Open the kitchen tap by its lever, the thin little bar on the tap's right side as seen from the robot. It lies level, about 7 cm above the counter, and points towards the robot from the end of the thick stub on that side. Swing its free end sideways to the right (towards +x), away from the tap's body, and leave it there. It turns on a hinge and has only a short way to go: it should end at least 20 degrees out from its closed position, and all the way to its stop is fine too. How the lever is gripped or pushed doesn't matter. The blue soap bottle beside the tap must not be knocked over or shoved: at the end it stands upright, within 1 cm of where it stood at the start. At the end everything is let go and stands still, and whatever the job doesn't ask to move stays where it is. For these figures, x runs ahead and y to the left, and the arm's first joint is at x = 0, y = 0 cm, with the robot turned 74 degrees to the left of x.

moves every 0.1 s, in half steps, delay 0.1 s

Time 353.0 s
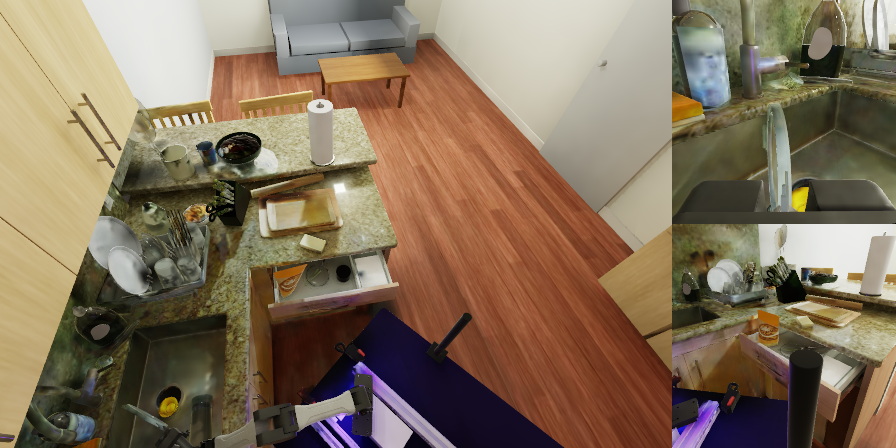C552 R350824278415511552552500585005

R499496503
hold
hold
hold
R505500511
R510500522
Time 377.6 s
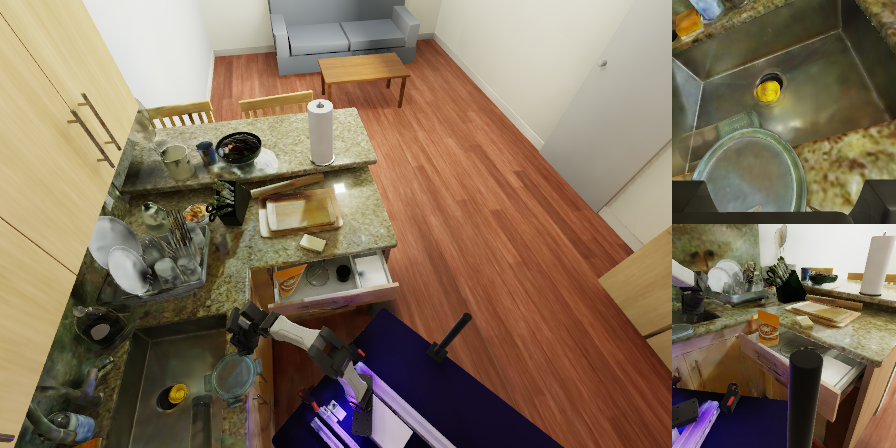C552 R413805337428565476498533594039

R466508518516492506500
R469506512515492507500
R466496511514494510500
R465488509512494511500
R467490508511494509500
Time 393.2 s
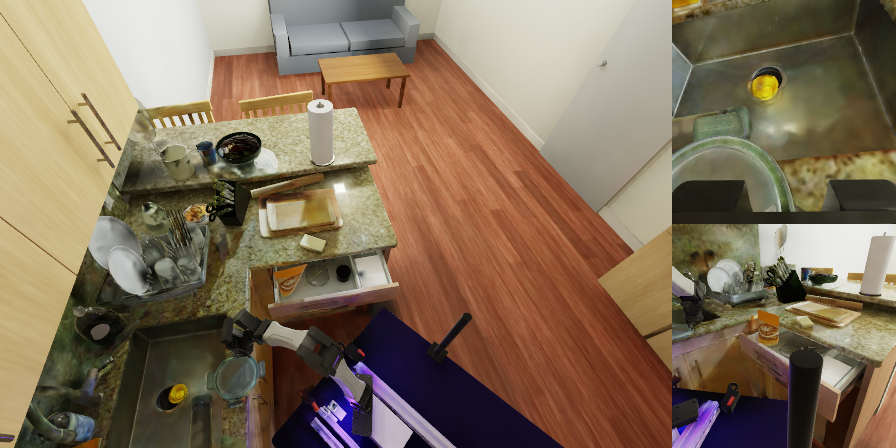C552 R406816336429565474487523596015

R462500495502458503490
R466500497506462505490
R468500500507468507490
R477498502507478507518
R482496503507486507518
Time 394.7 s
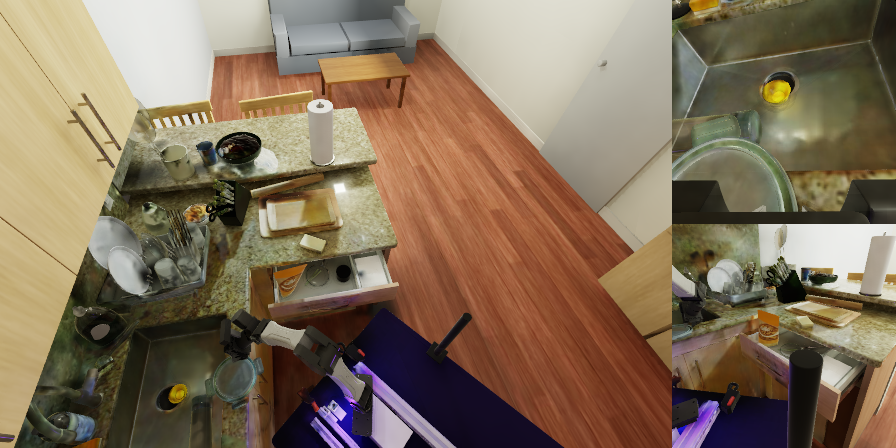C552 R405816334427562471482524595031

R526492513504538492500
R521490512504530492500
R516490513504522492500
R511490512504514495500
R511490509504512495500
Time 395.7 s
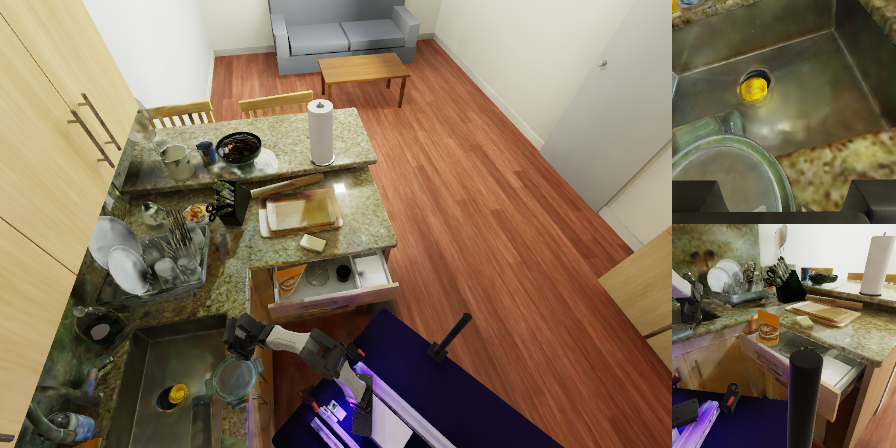C552 R408816335426565484501524597031

R497490502
R497490502
R496490501
R497490499
R497490499
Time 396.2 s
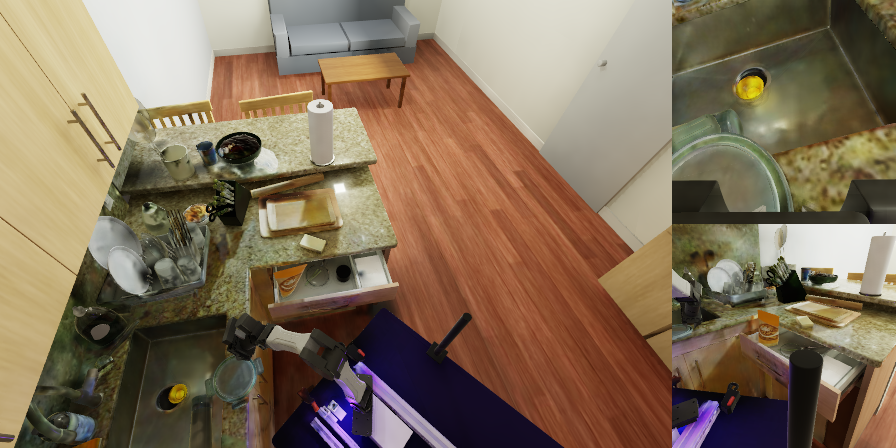C552 R408816336426566486502523597031

R496492498
R496492498
R496492498
R496492498
R505492497499506503500
R512492496502512503500
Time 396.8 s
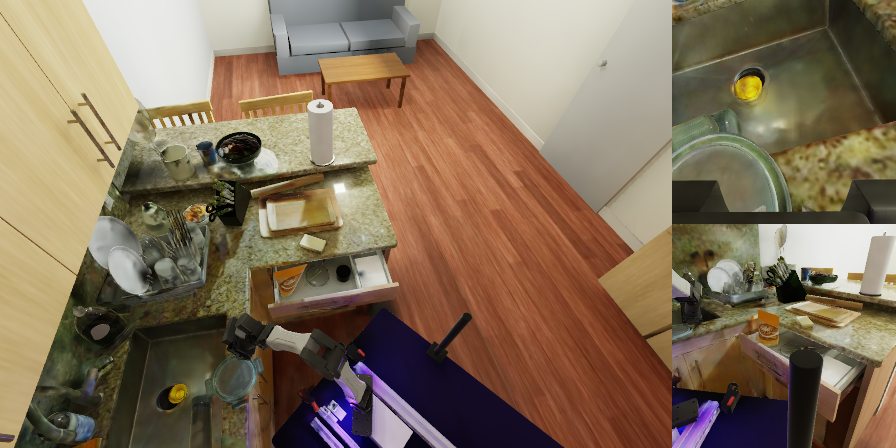C552 R409816336427567487503522597031

R515492497501516502500
R512492499499516503500
R504498499499512503494
R501506497498506501494
R495506496
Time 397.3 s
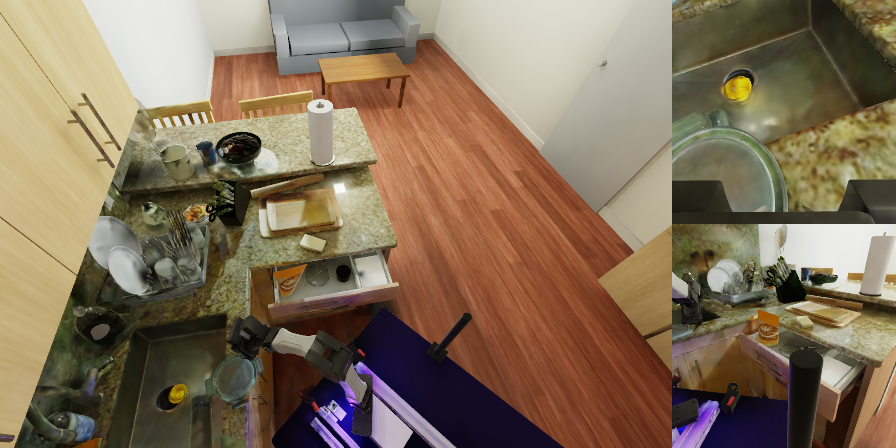C552 R412816337425566495511520597026

R494510495498500501496
R493512493
R494512492497500502478
R496512491496500501484
R499512491496500498486
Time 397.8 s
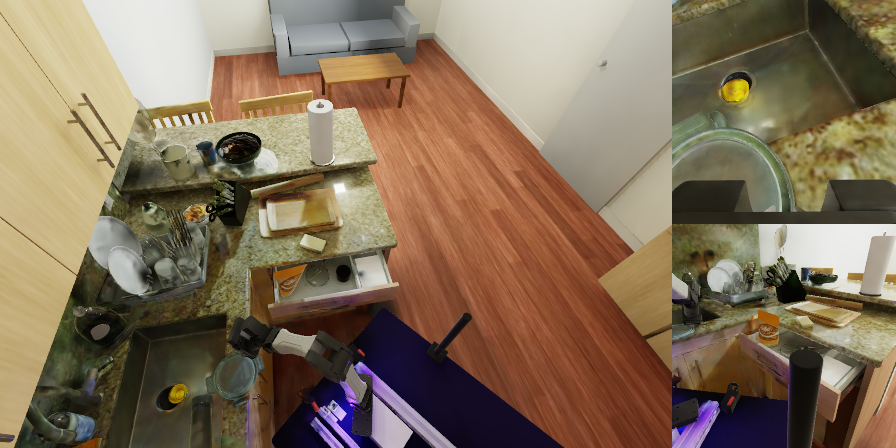C552 R412816337424565496512520597015

R499512491496500498486
R499512491496500498486
R499512491
R499512491
R499512491
R500512493
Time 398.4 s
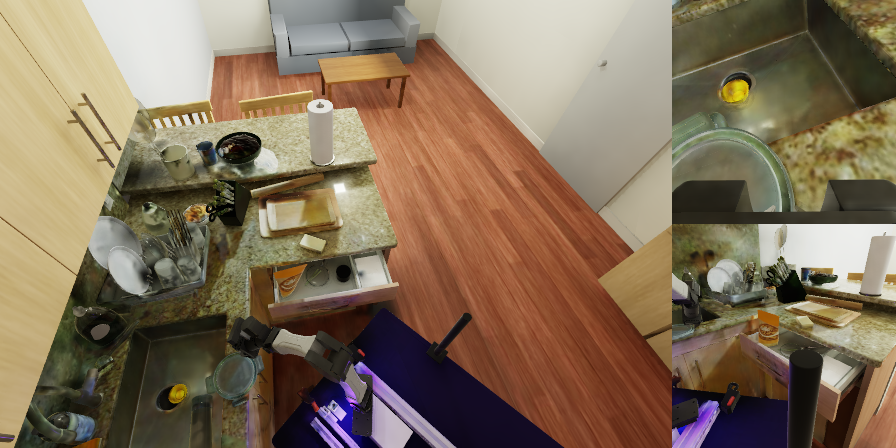C552 R412816337424565496512520597014

R499510496
R499510496
R501510497
R501510497
R501510497
R501510497
R501510497
R501510497
R501510497
R502508499
R502508499
R501508497
R502508499
R502508499
R502500499
R502492499
R497478499
R493464497
R487448499
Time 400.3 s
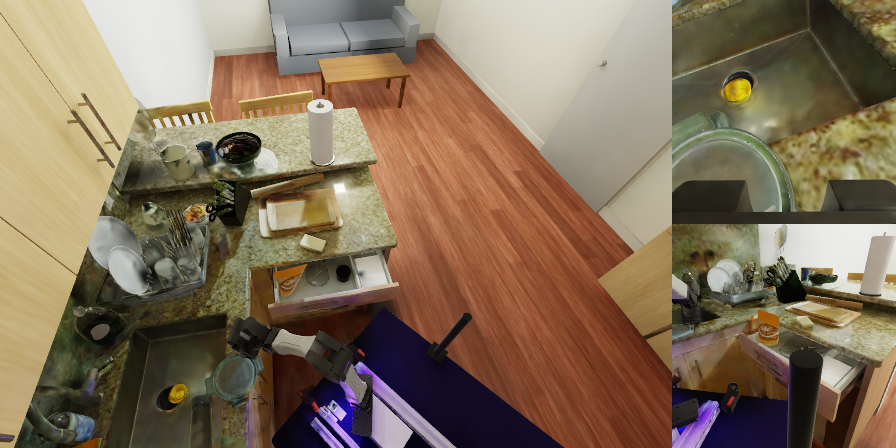C552 R412816336425566495512521597014

R478432503
R477434509504500509490
R474434515507502514490
R476436519507502514490
R476438519507502514490
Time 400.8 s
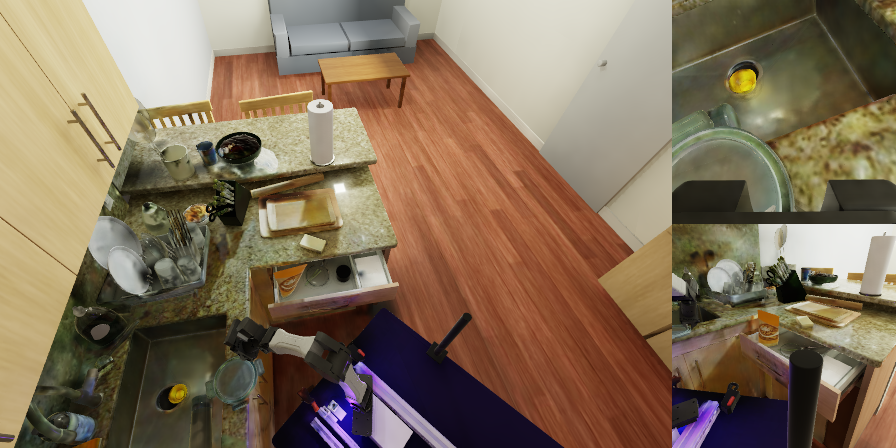C552 R413816334429570492512524596014

R476438519507502514490
R476438519509502516490
R480444516507502514490
R488458511505502511490
R494464509506502508490
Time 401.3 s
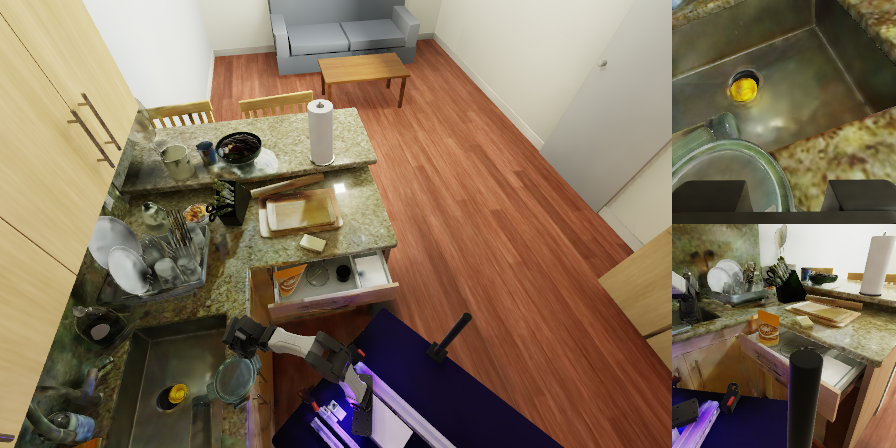C552 R410812335427568493512523597014

R496470508505502507490
R497472507505502507490
R497476507503500505490
R498484504
R498494501
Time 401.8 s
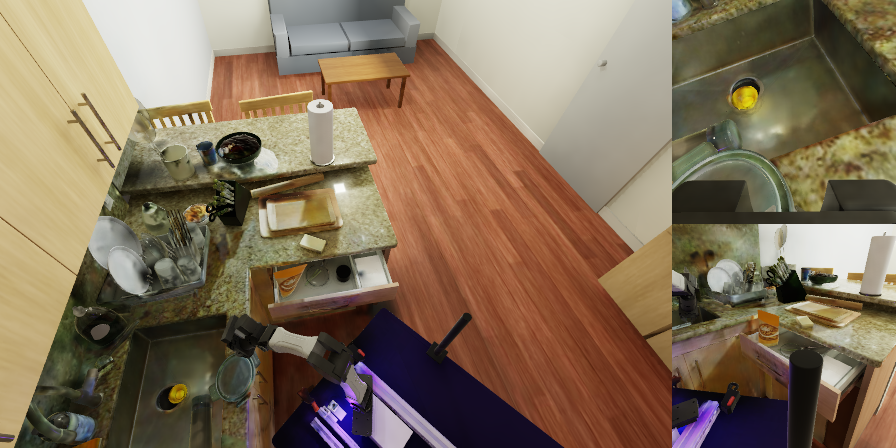C552 R409809335425566494511521597014

R502504499
R504506499
R504506499
R503506498
R503506498
R503506498
R502504499
R502504499
hold
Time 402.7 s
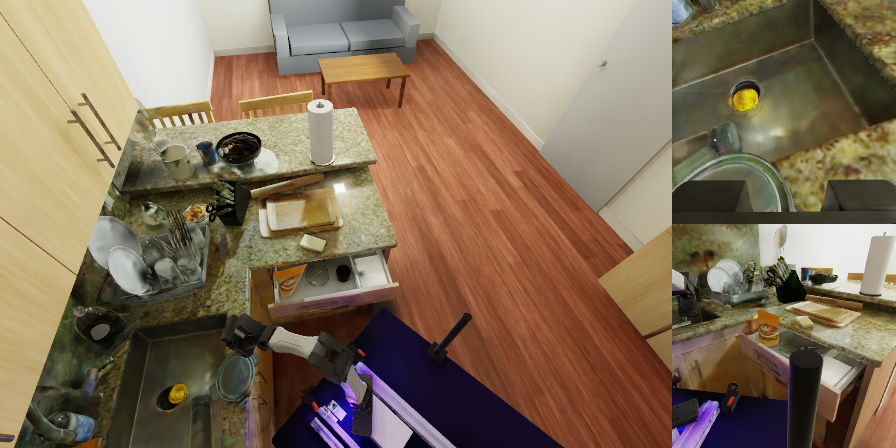C552 R409808335425566494511521597014

hold
R503518501
R503528501
R504534499
R511546495
R515556494495500493490
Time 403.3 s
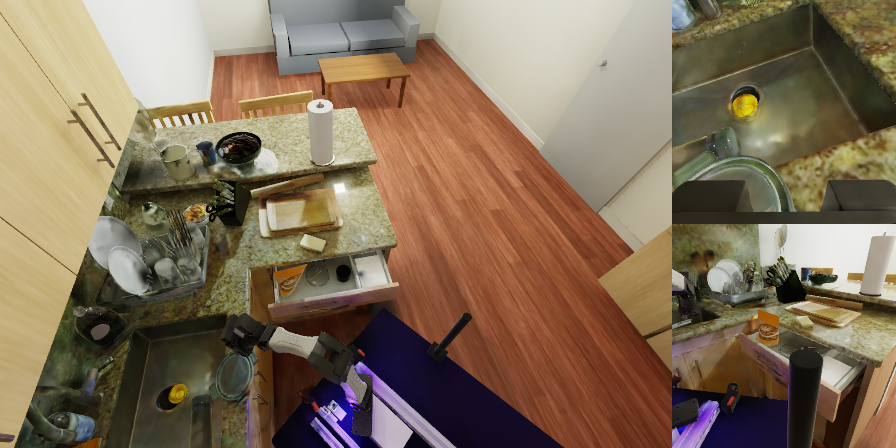C552 R408807336423564495511520597014

R515556494495500493490
R515558494497500492490
R515556494496500491490
R515558494496500491490
R515560494496500491490
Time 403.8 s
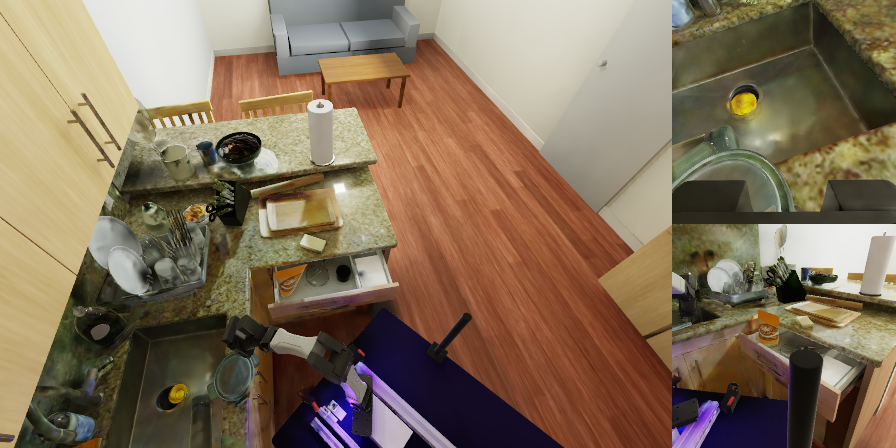C552 R408810336422563496510520597014

R518560495495500489490
R518558495495500489490
R514554495495500489490
R514554495495500489490
R514554495495500489490
R514554495495500489490
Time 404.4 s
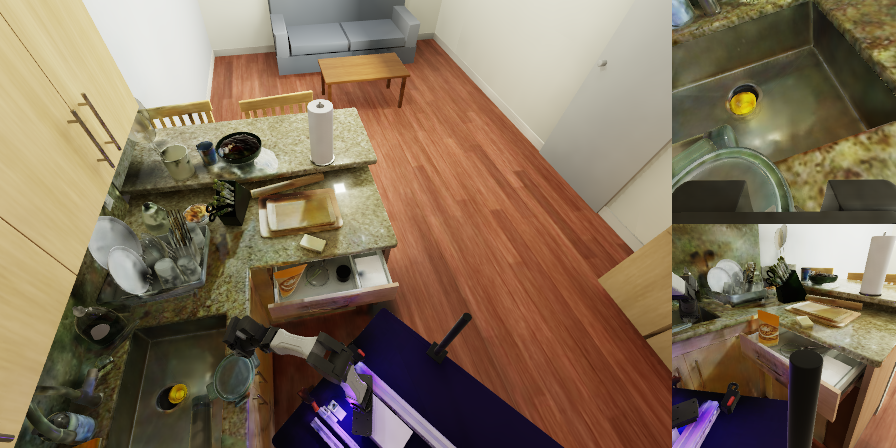C552 R409811336422563496510520597014

R514550495496500491490
R510536498495500493490
R504516499
R503506501
R503506501
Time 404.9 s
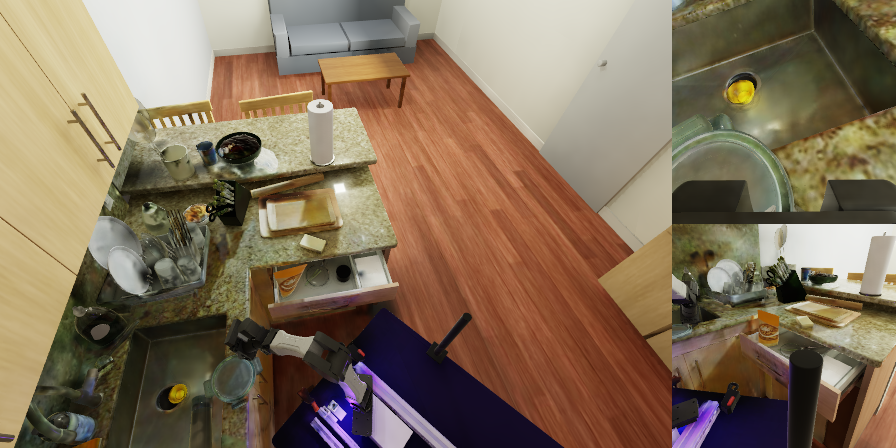C552 R410816335425565494511521597014

R503506501
R503506501
R503506501
R503506501
R503506501
R503506501
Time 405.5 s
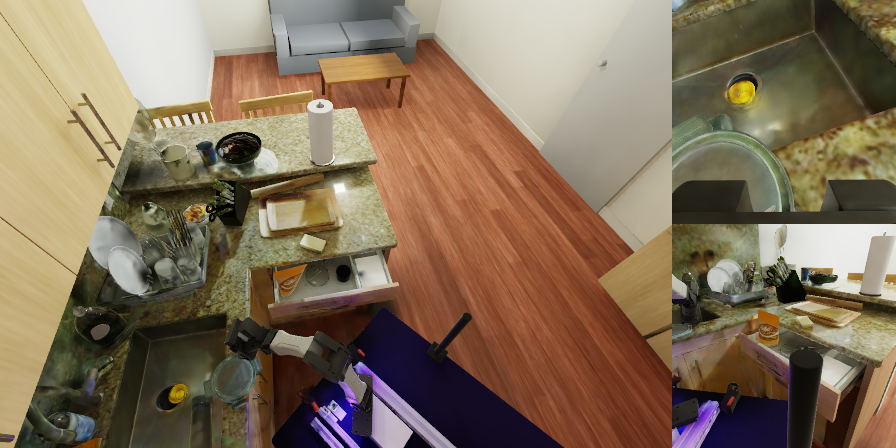C552 R410816335424565494511522597014

R503506501
R503506501
R503504501501500497519
R503500501501500497519
R503494501501500497518
R501486504
R490484507507490500500
R478482508512478499500
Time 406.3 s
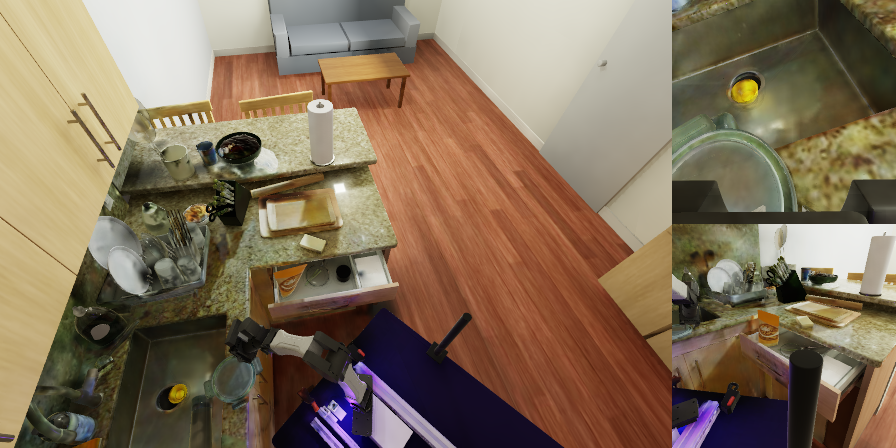C552 R410816334425565492509523597032

R470482509516466501500
R460482508518460505500
R453482506520456511500
R500500500500500500500
R500500500500500500500
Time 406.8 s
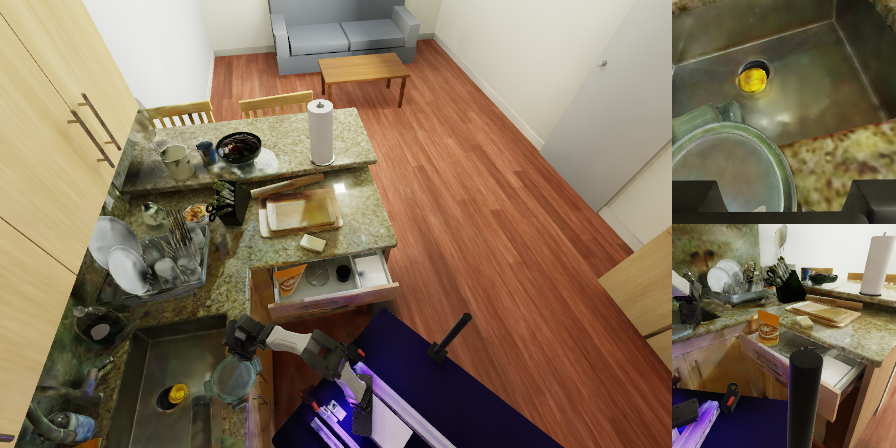C552 R410817335429568484499521598032

R520500494495506496500
R518500495497504495500
R518500495498504494500
R521486495498504494500
R521472495498504494500
R518458497499504496500
R512448499
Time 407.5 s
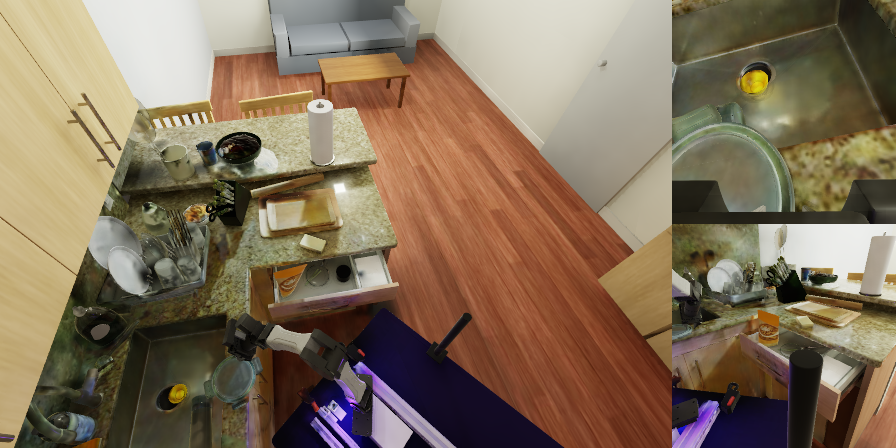C552 R410816335429568484498521598032

R491446504505490504500
R476444507511476509500
R457446508519462516500
R444450510522456521500
R450450508520464522500
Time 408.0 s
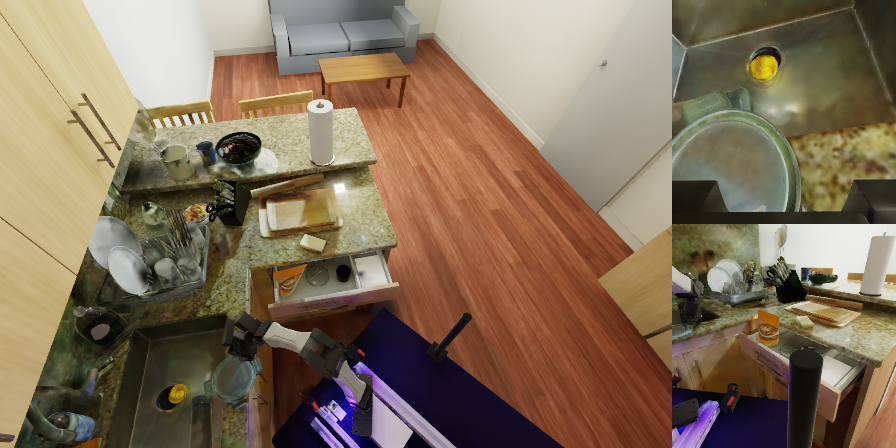C552 R412816334435572477490522597032

R453452503518470522500
R458454500515474521500
R459458497513476518500
R459460494513476518500
R458462495514476517500
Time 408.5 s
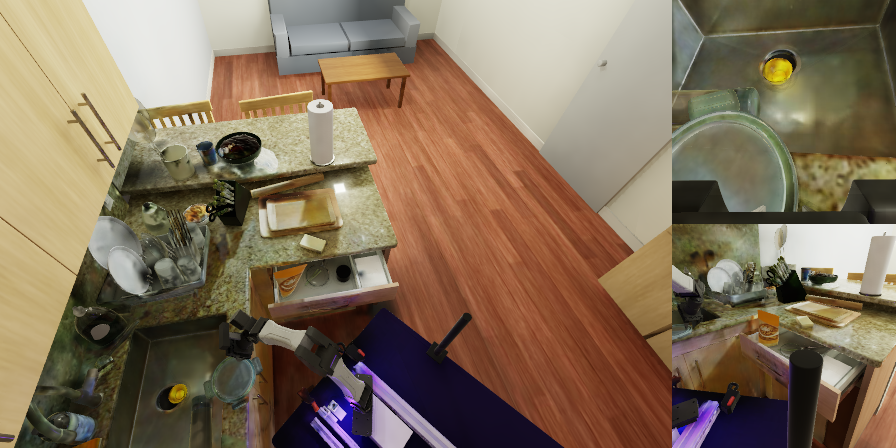C552 R408817335436571471474516595032

R461466496513478515500
R466466497512484514500
R472466498509490513500
R476466497507492510500
R476466497507494510500
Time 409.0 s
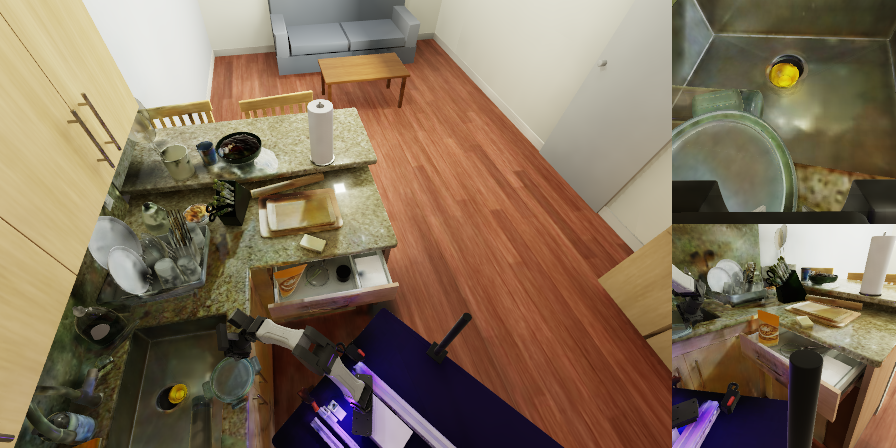C552 R406817335436570467467513593032

R476466497507494510500
R476466497507496510500
R478466496506496508500
R483472497505496507500
R489480498503498505500
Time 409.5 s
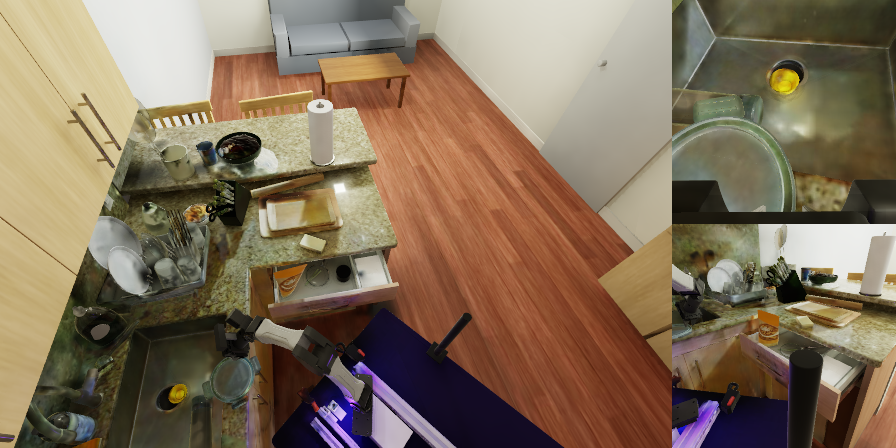C552 R404814335435569467464510593032

R497492499
R500496500
R502496499
R500496500
R500496500
R502496499
R502496499
R501496502
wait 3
R491492497502496503500
R481488494503494508500
R475492493503494508500
R471496493502494506500
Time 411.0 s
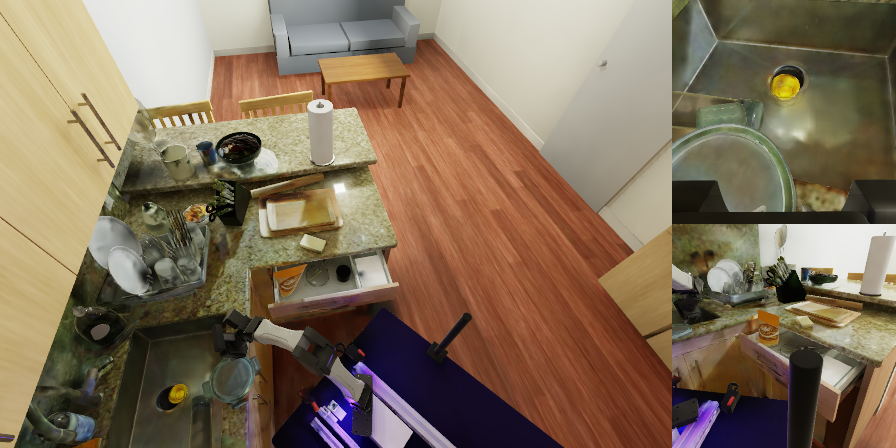C552 R403813334434568467463508592032

R476504497501496504494
R483520500501496502494
R490532500
R492538498
R494540499
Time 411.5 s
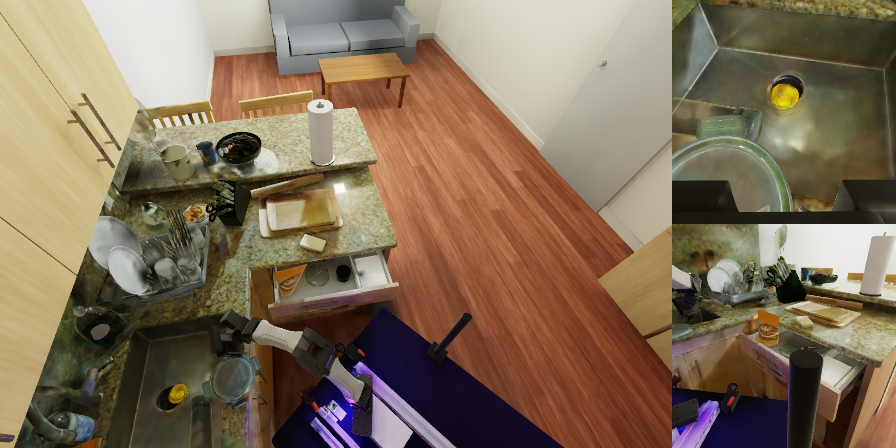C552 R400811334432566468461506592025

R496540498
R501542497
R502542496497498495500
R504544495495498493500
R507546493495498493500
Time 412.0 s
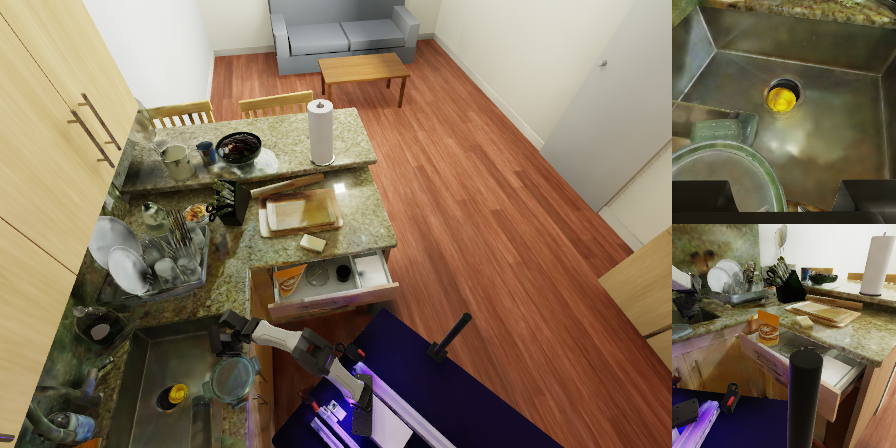C552 R398811335431565468461503592025

R508546494496498491500
R510546493496498491500
R510540493496498491500
R508526494495498493500
R504510495
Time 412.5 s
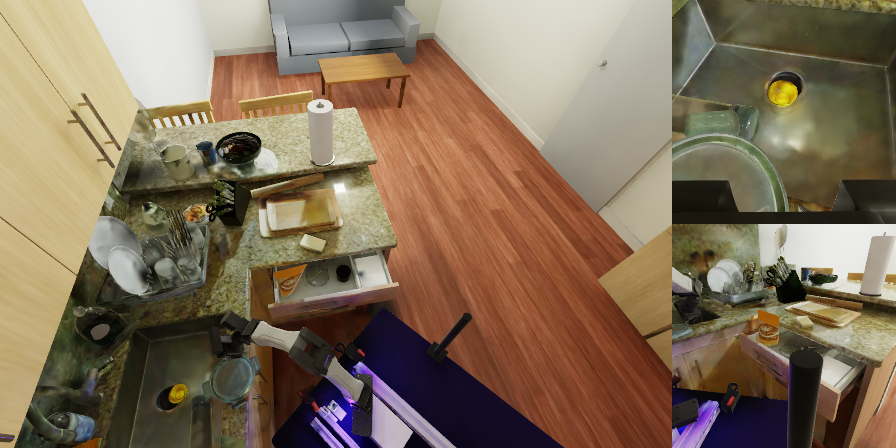C552 R399816334433566467461505592025

R502502496
R502502496
hold
hold
hold
hold
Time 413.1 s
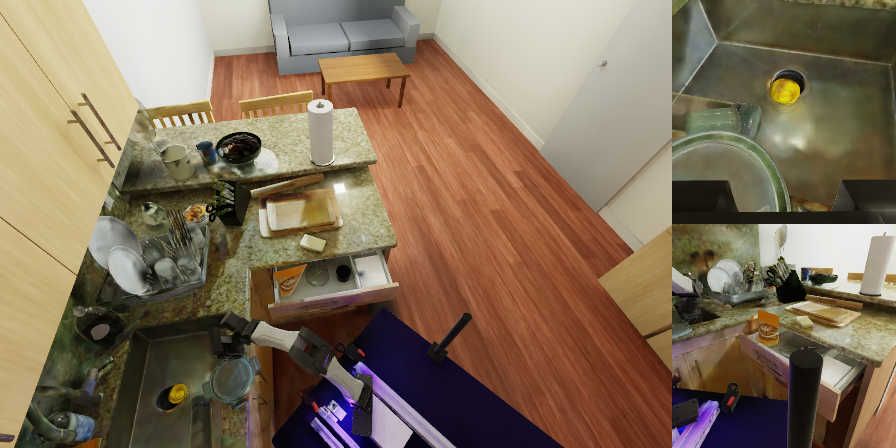C552 R399817334433566466460506592025

R500502500500500500494
R500504500500500500494
R501504502500500500477
R501504502502502499484
R501504504502502499487
R501504504502502499487
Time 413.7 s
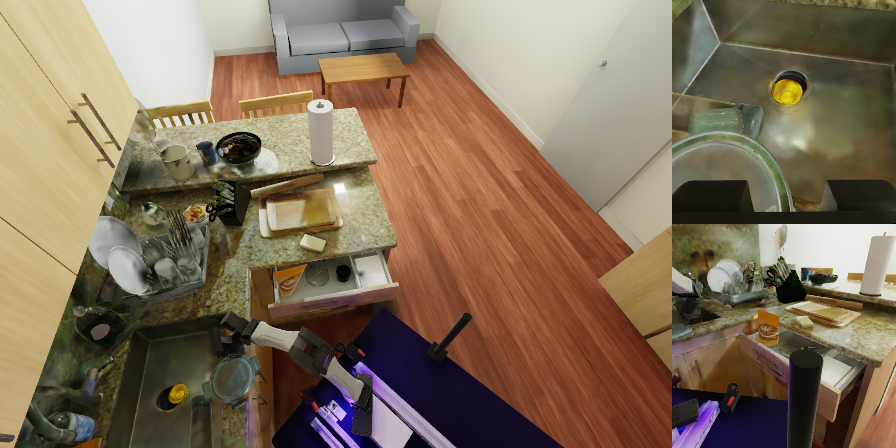C552 R399816333433566465460507591013

R501504504502502499487
R501504504
R502504503
R502504503
R502504503
R502504503
R501504502
R501504502
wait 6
R501494502
R501484502
R504472502
R507458503
R508444504
R509430506
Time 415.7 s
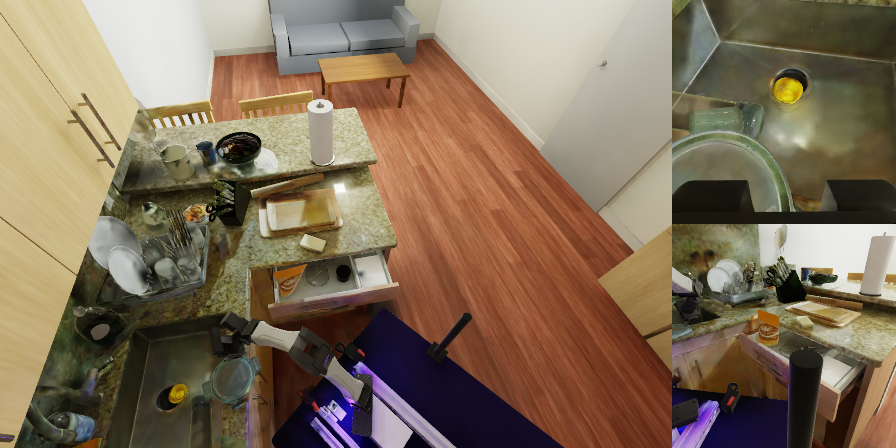C552 R400816333435567465460508591013

R503432508503500508490
R492434510504500512490
R487434509505498514490
R488434508505498514490
R487434509503498515490
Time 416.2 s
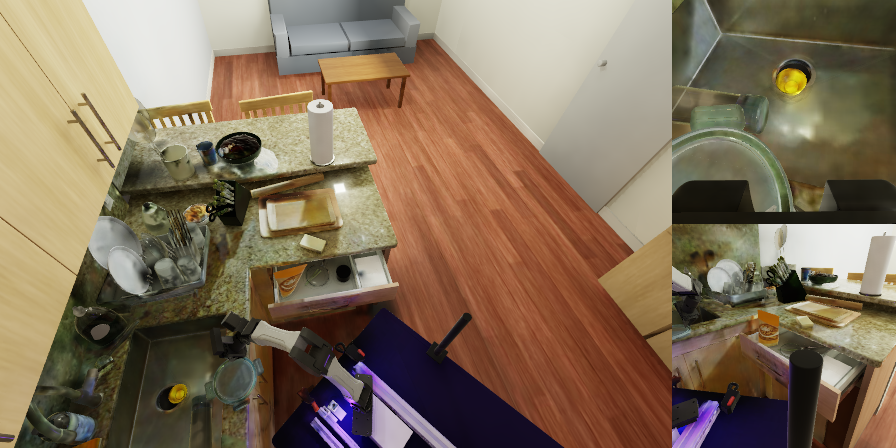C552 R403816333438570465461511592013

R487434509504498517490
R485434506504498517490
R483436504504498517490
R483442504503498515490
R490460502501498512490
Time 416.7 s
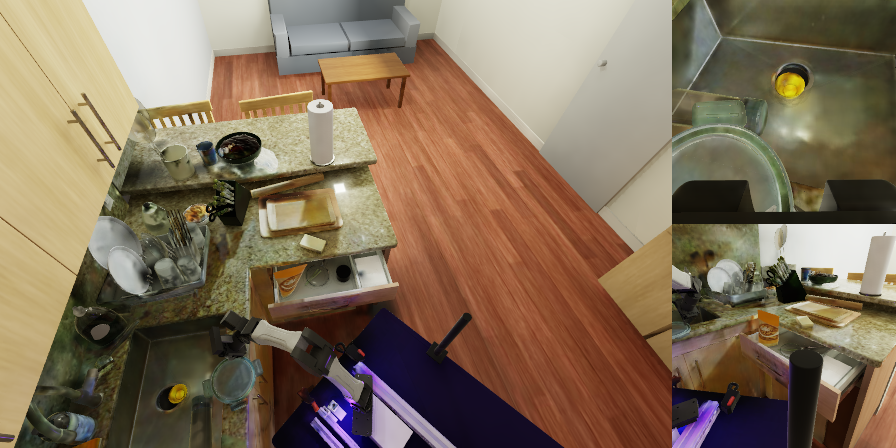C552 R402812333436569467461508592013

R494484499499498506490
hold
R500508500
R500508500
R500510500
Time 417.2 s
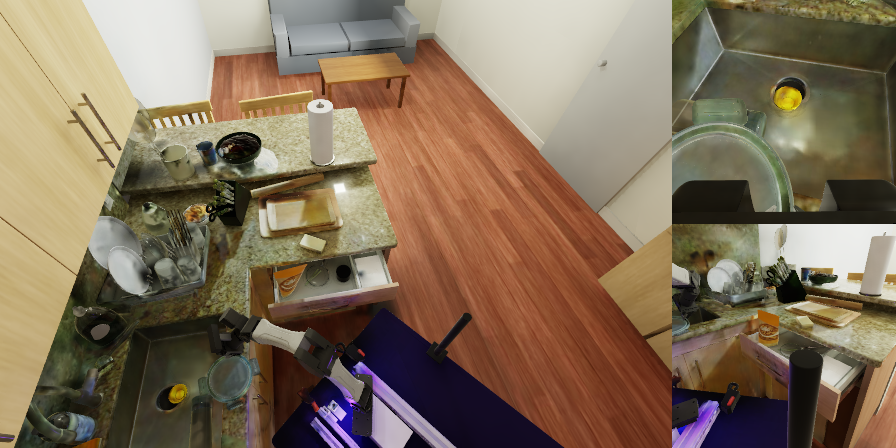C552 R401807333433567467460506591013

R501510502
R501510502
R501510502
R501510502
R501510502
R503510501
R502510499
R492500503499514498490
R483492504498528497490
R483488504495540493490
R485484503494548492490
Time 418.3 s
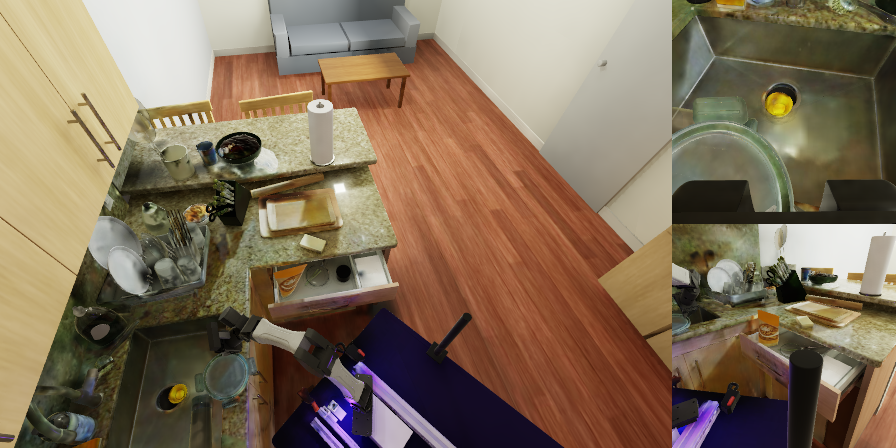C552 R398806335430565471466504594013

R482482498495550493490
R481478494494552495490
R483480497495554496490
R483480504494554499490
R484480509496556501490
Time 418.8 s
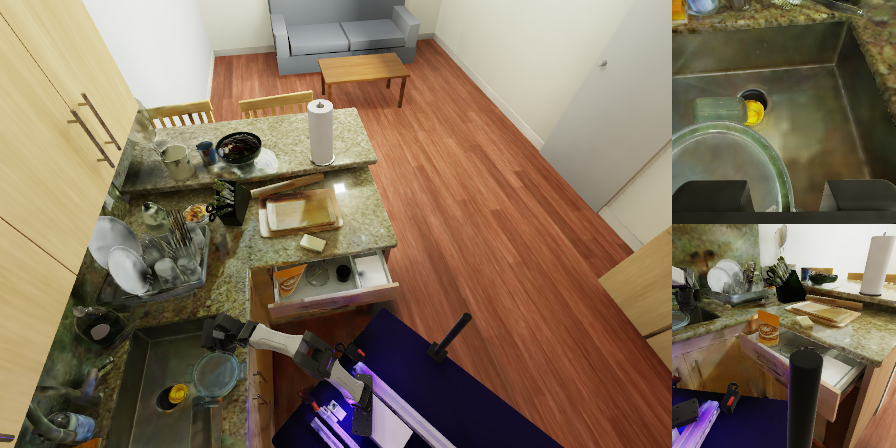C552 R393805337426567491493506600013

R484484509494556499490
R481484508496554501490
R477484509497554502490
R469482512498554504490
R467488513495556503490
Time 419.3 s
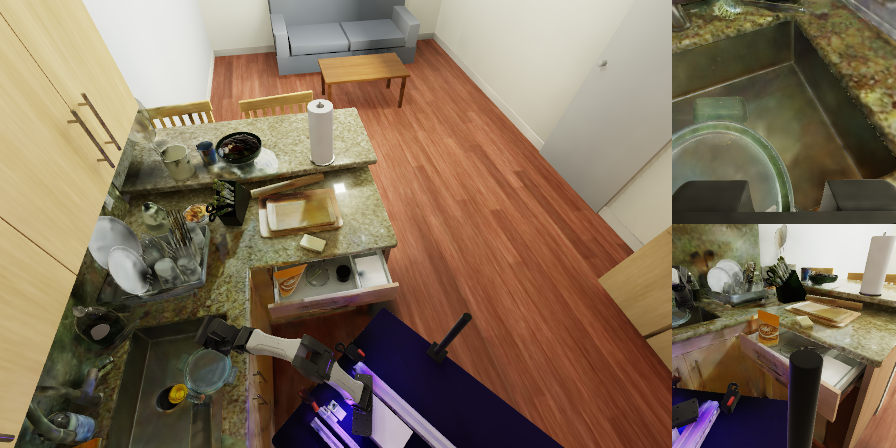C552 R390803339427567513524507597013

R471504510496556501490
R475516510493556497490
R475522510493554497490
R474518511496554501490
R471522510495554503490
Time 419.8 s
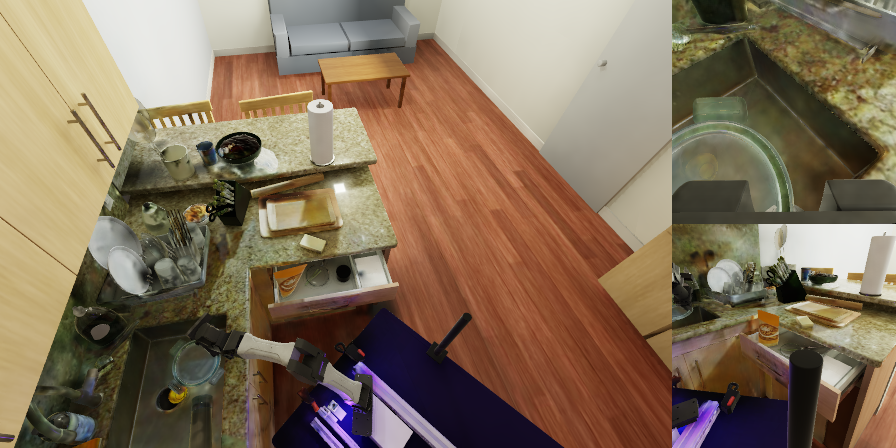C552 R384802342433567533551509585013

R466528507495556506490
R466538504495552506490
R470542499495546506490
R474538498496540505490
R483524497498530504490
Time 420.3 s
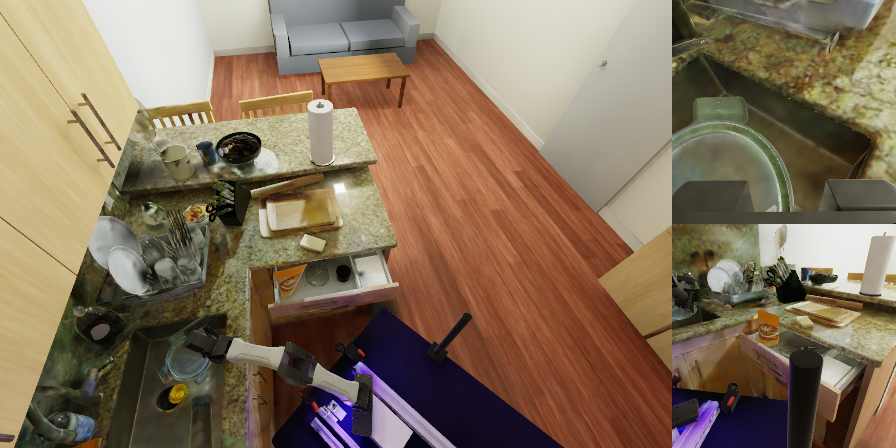C552 R377807344444567549573513567013

R482516495499524506490
R484514494499522506490
R483518493499520506490
R483526490499520503490
R485530489498520501490
